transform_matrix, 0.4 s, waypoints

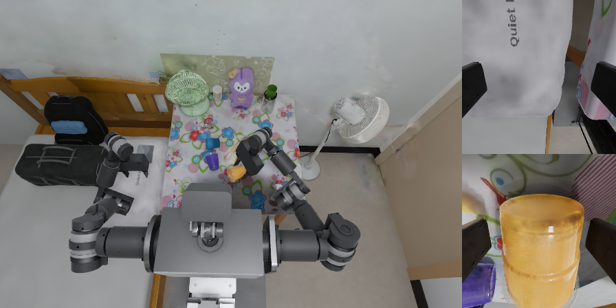R 418 -103 40, -15 31 -94, -89 -46 -1, 76. L 363 404 86, -5 -1 -100, 1 -100 1, 86. Camera -123 -43 1212, 48 -1 -88, 2 -100 2
right matrix: 0.434 -0.888 -0.152 0.418 -0.832 -0.460 0.311 -0.103 -0.346 -0.008 -0.938 0.040; gripper: 0.076
left matrix: 0.999 0.012 -0.050 0.363 0.011 -1.000 -0.013 0.404 -0.050 0.013 -0.999 0.086; gripper: 0.086

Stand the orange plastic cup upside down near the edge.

right matrix: 0.431 -0.889 -0.156 0.417 -0.834 -0.458 0.306 -0.102 -0.343 -0.002 -0.939 0.033
